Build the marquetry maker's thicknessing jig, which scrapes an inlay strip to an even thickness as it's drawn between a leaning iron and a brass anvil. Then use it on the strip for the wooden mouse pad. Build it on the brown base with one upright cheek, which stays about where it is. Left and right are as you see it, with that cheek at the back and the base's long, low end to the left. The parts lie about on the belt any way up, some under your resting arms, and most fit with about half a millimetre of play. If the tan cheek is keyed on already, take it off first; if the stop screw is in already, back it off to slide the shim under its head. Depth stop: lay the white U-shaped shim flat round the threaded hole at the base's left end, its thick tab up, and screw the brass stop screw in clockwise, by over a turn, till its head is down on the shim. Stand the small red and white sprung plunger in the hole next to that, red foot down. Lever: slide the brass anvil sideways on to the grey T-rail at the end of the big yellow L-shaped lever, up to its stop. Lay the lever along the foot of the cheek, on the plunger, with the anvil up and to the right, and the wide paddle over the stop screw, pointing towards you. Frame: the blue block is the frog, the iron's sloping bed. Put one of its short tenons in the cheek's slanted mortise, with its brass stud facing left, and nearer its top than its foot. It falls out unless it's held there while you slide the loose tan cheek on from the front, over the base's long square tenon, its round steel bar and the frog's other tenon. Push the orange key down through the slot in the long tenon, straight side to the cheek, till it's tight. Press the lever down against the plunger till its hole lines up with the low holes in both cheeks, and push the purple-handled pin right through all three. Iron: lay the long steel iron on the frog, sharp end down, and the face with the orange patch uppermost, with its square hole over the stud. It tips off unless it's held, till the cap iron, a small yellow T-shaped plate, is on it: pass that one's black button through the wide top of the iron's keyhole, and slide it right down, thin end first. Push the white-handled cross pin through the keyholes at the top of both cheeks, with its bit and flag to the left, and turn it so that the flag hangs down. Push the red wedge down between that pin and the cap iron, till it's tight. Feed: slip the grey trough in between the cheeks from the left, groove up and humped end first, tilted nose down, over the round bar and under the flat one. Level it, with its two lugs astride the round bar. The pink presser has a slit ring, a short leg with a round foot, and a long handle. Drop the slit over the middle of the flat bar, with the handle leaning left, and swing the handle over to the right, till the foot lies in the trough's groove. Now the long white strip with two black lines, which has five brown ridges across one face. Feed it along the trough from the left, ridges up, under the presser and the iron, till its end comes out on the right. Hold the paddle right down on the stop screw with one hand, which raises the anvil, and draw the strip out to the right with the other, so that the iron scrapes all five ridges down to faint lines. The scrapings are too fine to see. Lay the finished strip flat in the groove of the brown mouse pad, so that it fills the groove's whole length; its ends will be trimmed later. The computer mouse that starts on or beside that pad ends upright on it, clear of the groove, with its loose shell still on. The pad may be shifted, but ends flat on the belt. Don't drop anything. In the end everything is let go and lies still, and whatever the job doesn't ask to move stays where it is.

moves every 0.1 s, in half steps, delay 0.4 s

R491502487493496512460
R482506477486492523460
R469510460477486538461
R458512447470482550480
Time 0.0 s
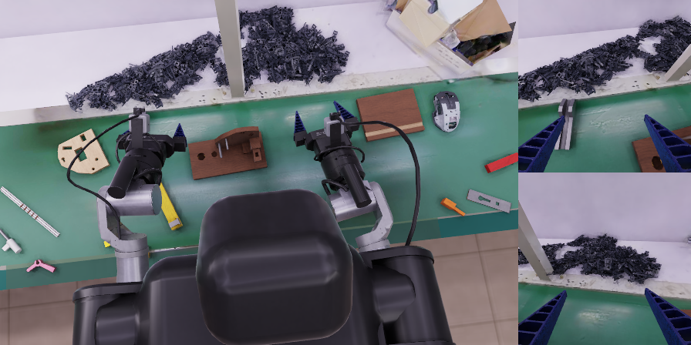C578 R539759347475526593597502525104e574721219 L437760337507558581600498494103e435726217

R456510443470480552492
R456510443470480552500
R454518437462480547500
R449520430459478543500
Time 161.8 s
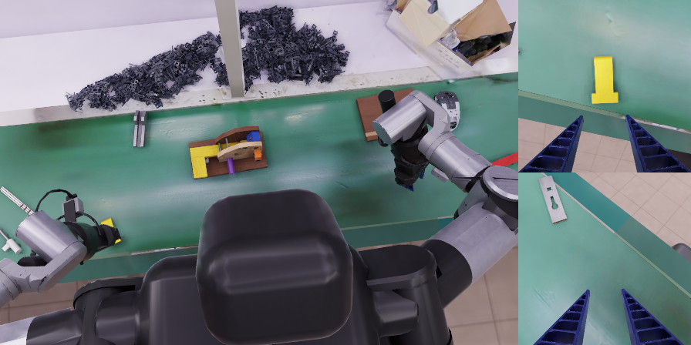C578 R613777296547579459437497423044e605686272 L401774261497600509593499537056e376662214

R567502489489482479500
R545502491491488485500 Le510528479
R529502490493492491500e496500506 Le512536471
R516500495496496496500e499494508
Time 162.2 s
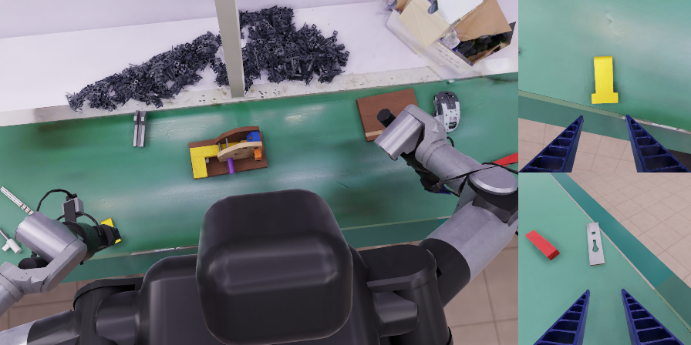C578 R636777294573559465456501410044e603689272 L401774261497600509593499537056e377666210

R514496499
R508498499 Le507518488
R506498496 Le507518488
R504498498
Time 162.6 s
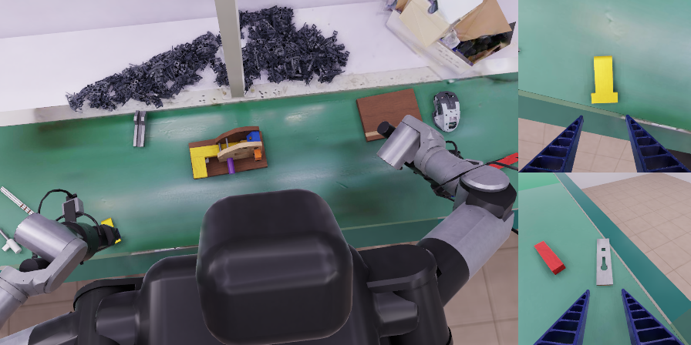C578 R644778293580551469464500407044e602690272 L401774261497600509593499537056e379670207

R504498498
R502500498
R502500498
hold
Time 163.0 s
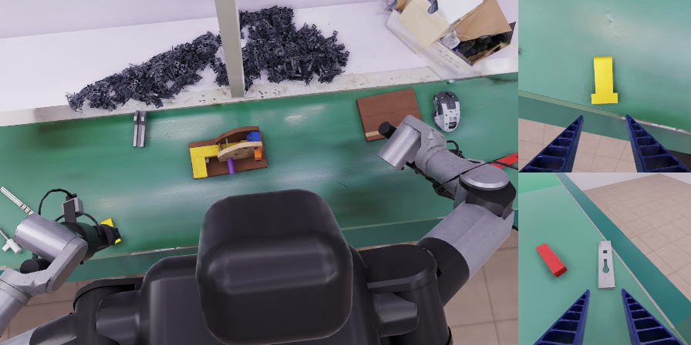C578 R645777293581550469464500407044e602690273 L401774262497600509593499537056e380672205

hold
R511518493
R519532489
R519528487
R515522489500498498500
R513520491
R511518491
R511514493
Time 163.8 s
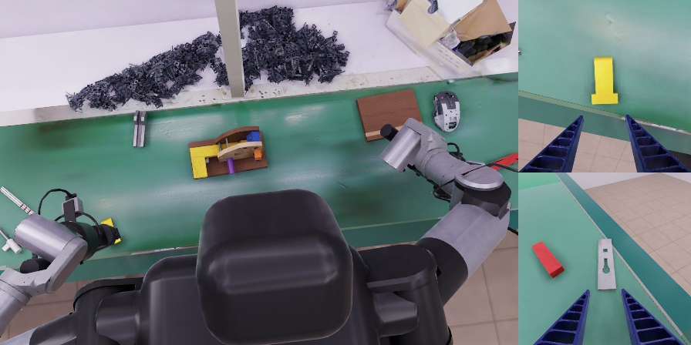C578 R647781292580551469464500407044e601692273 L401774262497600509593499537056e380672205

R509514493
R509512493
R508512495
R508512495
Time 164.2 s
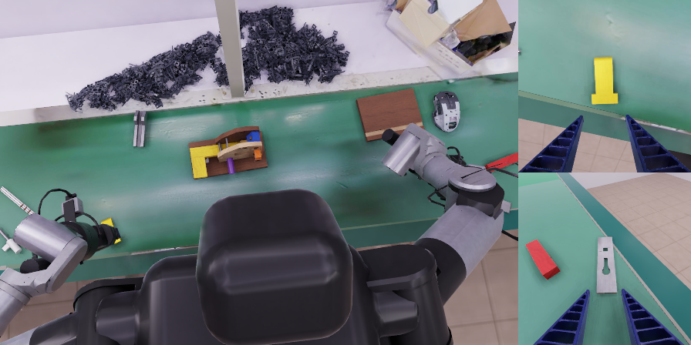C578 R649785291581550470465501406044e599695272 L401774262497600509593499537056e380672205

R504508494
R502502496498500500460
R502500498500500500460
R500500498500500500471
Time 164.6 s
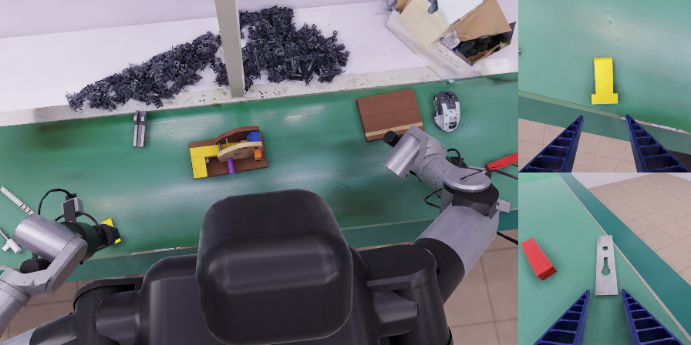C578 R651788290581550470465501406044e598696272 L401774262497600509593499537056e380672205

R500502498500500500472
R500502498500500500472
hold
hold
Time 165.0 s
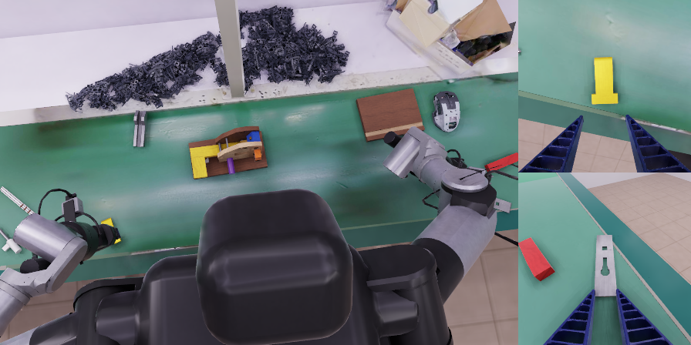C578 R651788290581550470465500406029e598697272 L401774262497600509593499537056e380672205

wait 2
R488480503
R475458506
R475448512500500502490 Le509522487
R471454516500498504490 Le511528485
R442454524503496520490
R416452528505494536490 L498500500500498500500
R405454535507492545490
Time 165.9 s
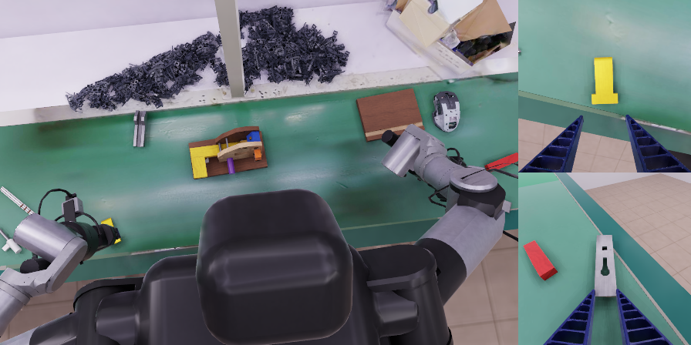C578 R648783290581550469464500407029e601693272 L401774262497600509593499537056e380673205

R401460533507490547490
R401460535507490547490 Le506516494
R401458535505490544490 Le507516492
R403458535507492541474
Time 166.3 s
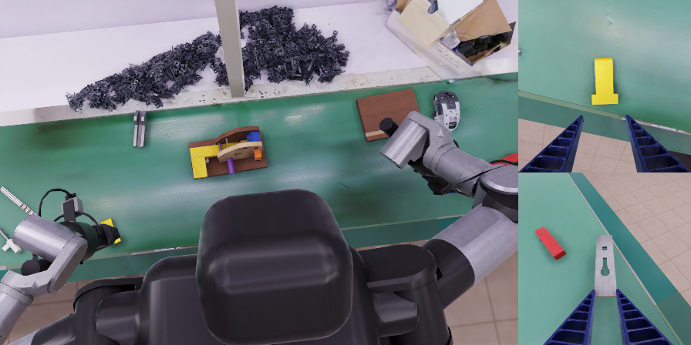C578 R635774294571565472467495406029e608682271 L400774262497600509593499538056e381676203

R403460533507494539493
R403460533505494538500
R500500500500500500500
R500500500500500500500
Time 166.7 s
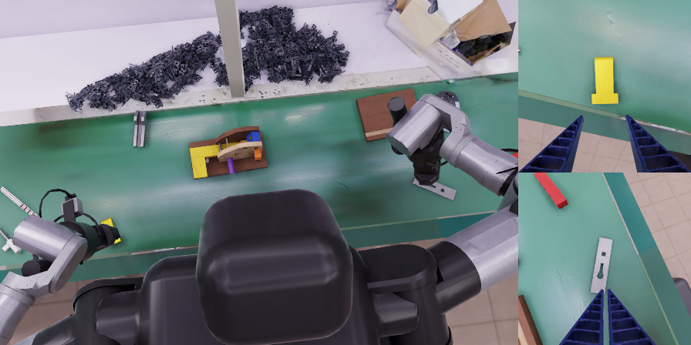C578 R613767300546586478476488404004e614671268 L401774262497600509592499538056e382677202

R474496494495498510500
R487490513
R504498500
hold
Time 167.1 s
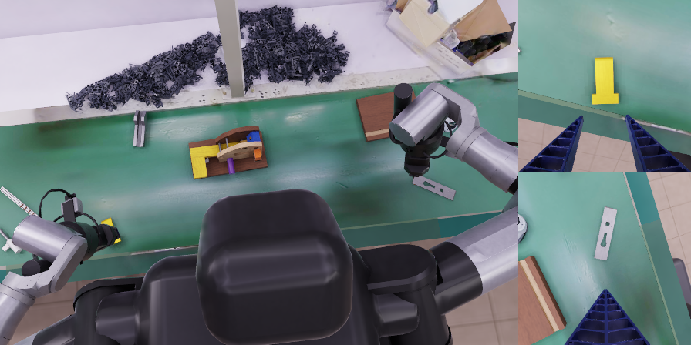C578 R602763304533593481480487403000e615667268 L400774262497600509592499538056e382677202

hold
R508506501501504490540
R514514501499508480540
R516530501496512466533
R524540502495514454513
R524546500493514453500
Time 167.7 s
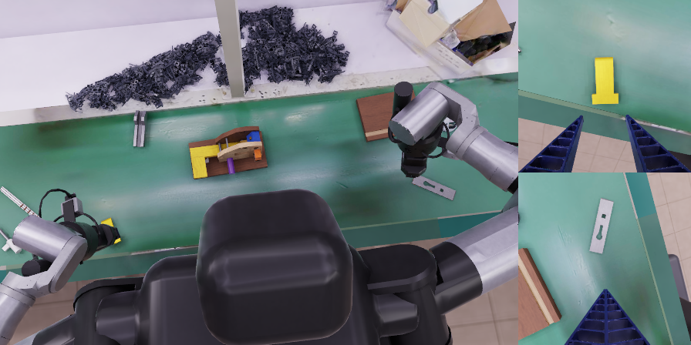C578 R600762304531593481480486403006e614668269 L400774262497600509592499538056e382677202

R528544500493516451500
R524532502497514462500
R516522501498510472500e441522536
R514510501497508480500e458506531
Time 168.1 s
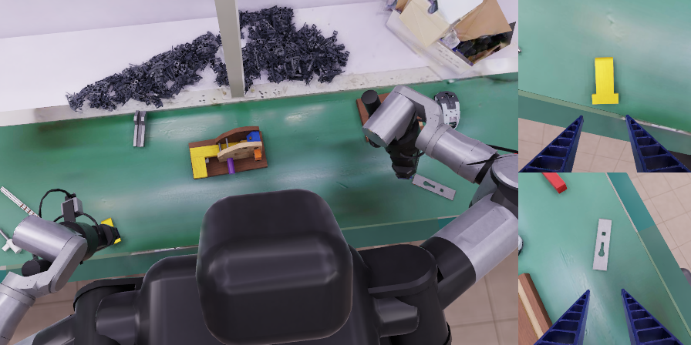C578 R604769304553581475468492406043e606678276 L400774262497600509592499538056e382677202

R510506505499504486500
R506502502501504492500
R502500500
hold
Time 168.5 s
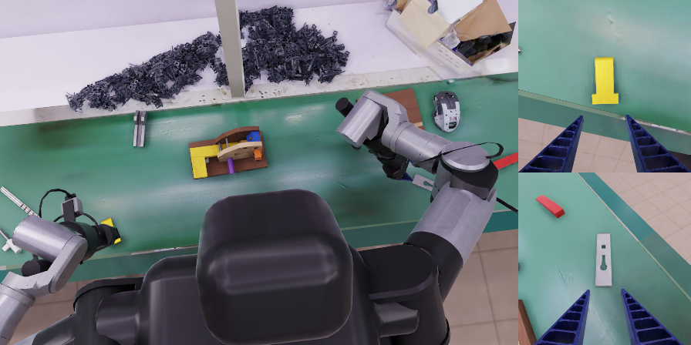C578 R608776304569565467458498409043e593688284 L400774262497600509592499538056e382677202

Re493490510
Re493490510
R506496504
R504498502
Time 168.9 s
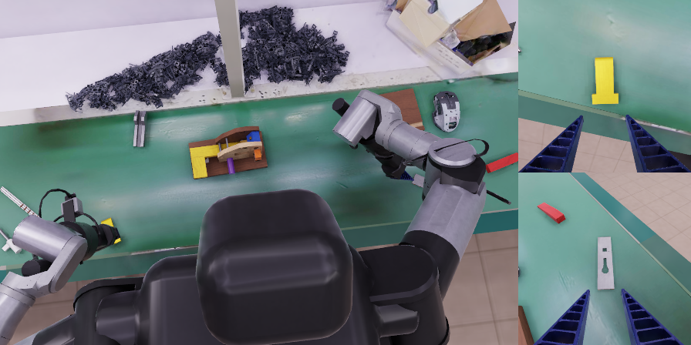C578 R609777304571561466457500410043e589689286 L400774262497600509592499538056e382677202

hold
hold
hold
R510518497
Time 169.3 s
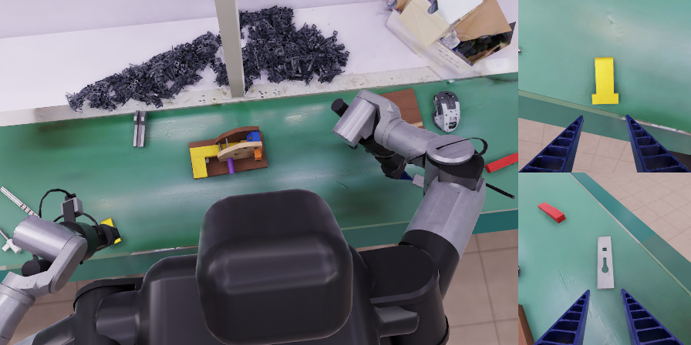C578 R609777304571561466457500410043e589688287 L400774262497600509592499538056e382677202

R517536493
R515534489
R511526491
R511524493
R509522493
R506516494e492502505
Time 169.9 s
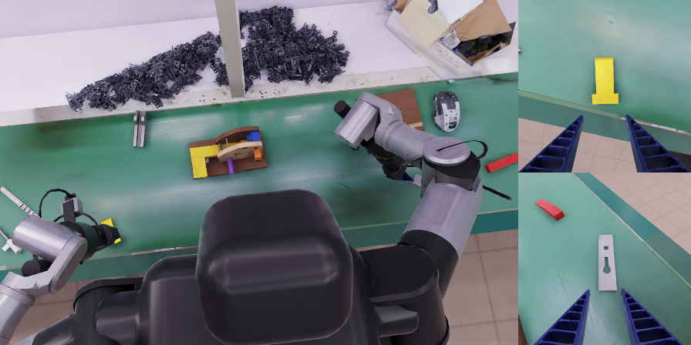C578 R611781304571562466457500410043e588690286 L400774262497600509592499538056e382677202

R504514496e492500505
R506512500
R504510498
R502508496
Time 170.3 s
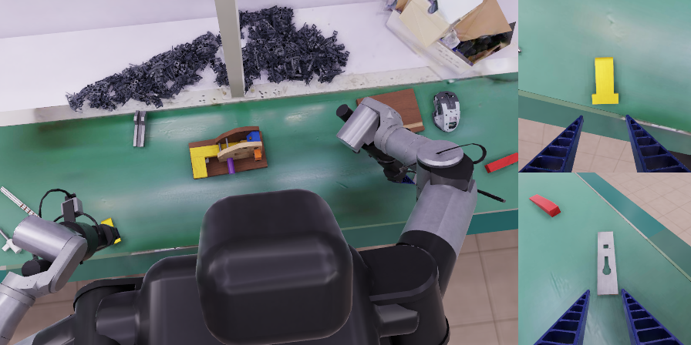C578 R613786303571562466456500410043e586693285 L400774262497600509592499538056e382677202

R502506496
R502508496
R504508496
R500506496
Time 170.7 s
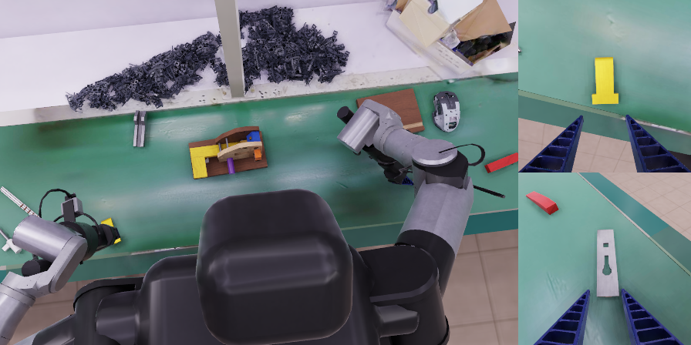C578 R614788303571561466456501410043e585693286 L400774262497600509592499538056e382677202

hold
hold
hold
hold
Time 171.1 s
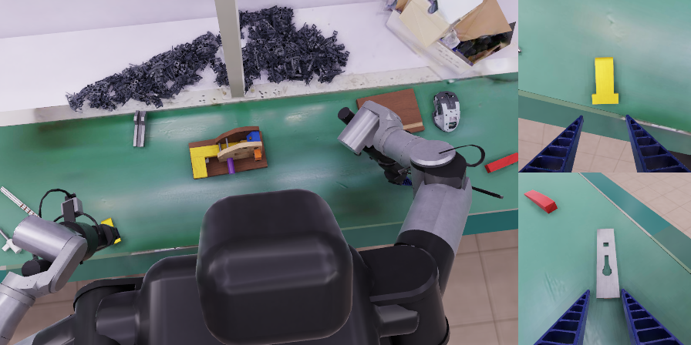C578 R615789302571561466457501410043e584694286 L400774262497600509592499538056e382677202

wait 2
R500502496
R500502494
R500502496
R500504496
R500504498
R500504498
R498504498
R498504498
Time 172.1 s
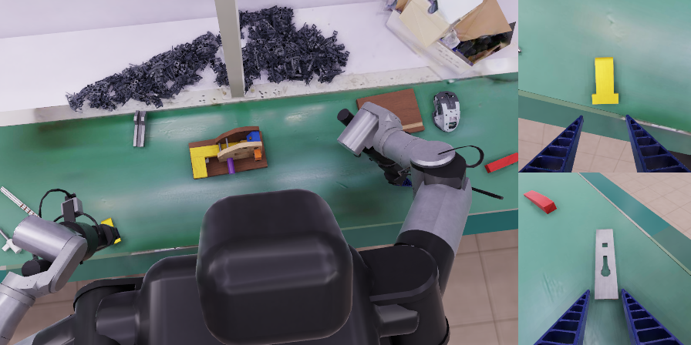C578 R615789302572561466457501410043e584694285 L400774262497600509592499538057e382677202

R498504498
R498504498
R498504498
R498504498
R498502498
R500502498
R500502498500500502460
R500502498500500502460
R500502502502500502471
R500502502502500502471
R498502502500500500471
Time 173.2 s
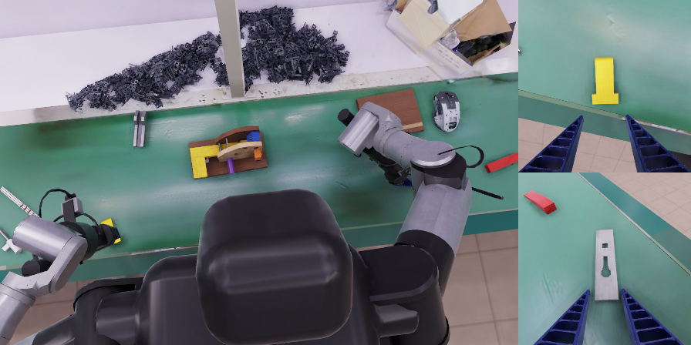C578 R615789301572561466457500410036e585694285 L400774262497600509592499538057e382677202

hold
hold
hold
hold
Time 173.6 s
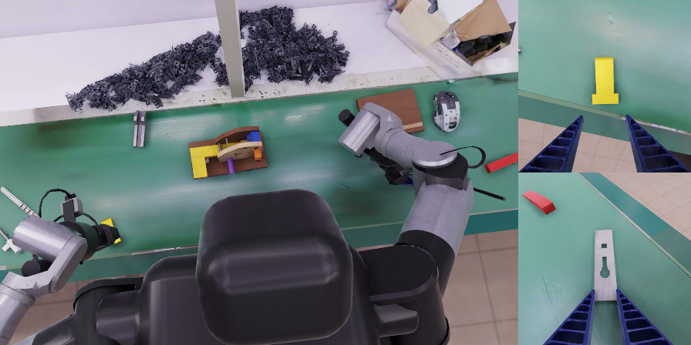C578 R615789301571561466457500410030e585694285 L400774262497600509592499538057e382677202

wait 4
R494494504
R492486505
R487468509
R483454513
R487470511
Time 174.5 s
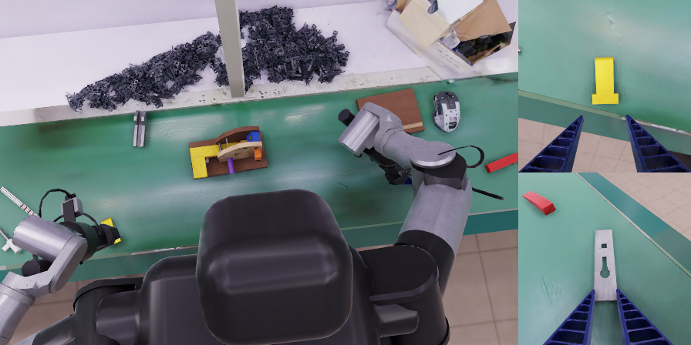C578 R615789301572561466457500410030e585694285 L400774262497600509592499538057e382677202

R495490508
R500496502
R502496502
R502496502
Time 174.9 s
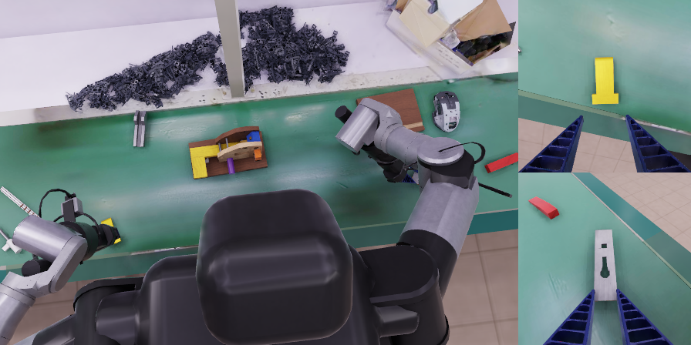C578 R612783302571561466457500410030e587691286 L400774262497600509592499538057e382677202

R502496502
R502496502
R502496502
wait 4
L500520500
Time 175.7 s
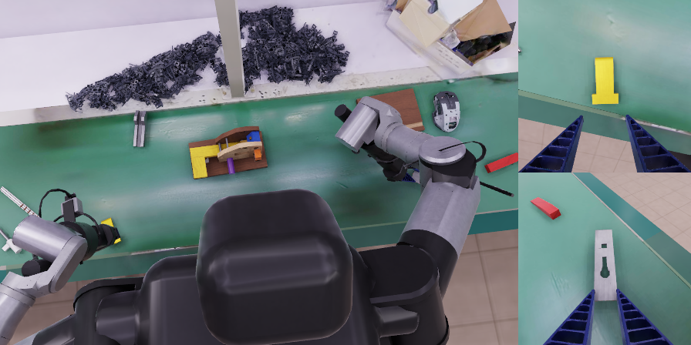C578 R612783303571561466457500410030e587690286 L400774262497600509592499538057e382678202

L500536502
L502532502
L502526504
L502524504
L502520502
L500516502e510522497
L500514502e510522497
